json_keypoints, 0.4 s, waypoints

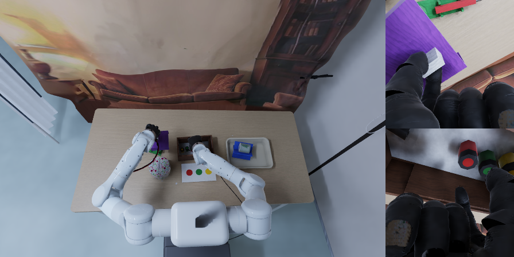R 525 10 73, 4 50 -86, -97 21 8, 40, tips 2 -125 192, 3 -172 195, -5 -135 119, 4 -134 105, 26 -135 103. L 526 229 204, -13 -27 -95, 99 3 -15, 11, tips 23 140 187, 22 163 182, -2 143 106, 14 142 90, 39 133 86. Camera -103 27 1410, 50 -2 -87, -4 -100 0
{"right": {"points": [519.8, -50.1, 176.3, 554.1, 4.1, 70.5, 495.8, 16.8, 75.1], "thumb": [2.1, -125.0, 191.8], "index": [3.1, -172.2, 194.9], "middle": [-5.5, -135.5, 118.8], "ring": [4.1, -134.5, 104.9], "little": [25.6, -135.2, 102.7]}, "left": {"points": [542.4, 261.4, 318.1, 541.8, 229.9, 201.3, 510.9, 229.0, 205.8], "thumb": [22.8, 140.2, 186.9], "index": [22.0, 163.4, 182.4], "middle": [-1.5, 142.6, 105.9], "ring": [14.1, 142.4, 90.0], "little": [39.4, 133.2, 85.9]}}

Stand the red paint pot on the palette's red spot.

{"right": {"points": [520.7, -52.0, 145.0, 555.0, 2.2, 38.9, 494.0, 15.1, 44.2], "thumb": [2.2, -125.0, 191.7], "index": [3.3, -171.9, 194.8], "middle": [-5.6, -135.5, 118.7]}, "left": {"points": [542.2, 262.0, 318.0, 536.4, 230.2, 202.0, 516.6, 229.5, 204.9], "thumb": [22.7, 140.2, 187.0], "index": [21.9, 163.6, 182.6]}}
